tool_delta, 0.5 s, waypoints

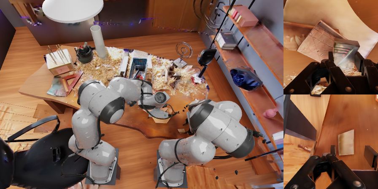R 360 1134 385, -41 91 -3, -7 0 100, 58. L 145 1101 557, 5 95 31, -100 2 10, 44. Camera 1188, 2 86 52, 100 -3 0

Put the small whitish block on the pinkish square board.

R500500500500500500501 L511460504500500499460
